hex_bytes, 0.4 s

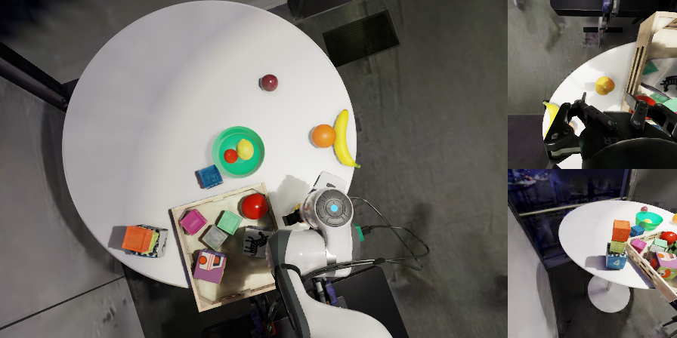R 145 1059 16, 0 100 0, -94 0 -35, 88. Camera 1160, 0 99 13, 100 0 0

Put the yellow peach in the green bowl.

7CF8149BB800800800000
